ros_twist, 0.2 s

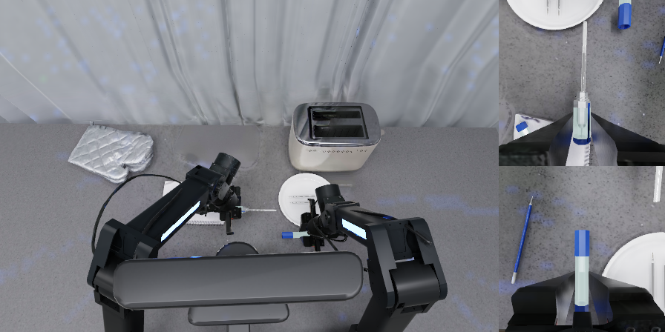R 299 -176 36, 8 31 -95, 100 -3 8, 17. L 366 8 105, 5 -27 -96, -100 1 -6, 18. Camera 70 -19 929, 47 -1 -89, -6 -100 -2

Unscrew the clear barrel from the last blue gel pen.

right_twist: {linear: {x: -0.003, y: 0.004, z: -0.037}, angular: {x: -0.02, y: 0.11, z: 0.02}}
right_gripper: {position: 0.000}
left_twist: {linear: {x: 0.000, y: 0.000, z: 0.000}, angular: {x: 0.00, y: 0.00, z: 0.00}}
left_gripper: {position: 0.000}
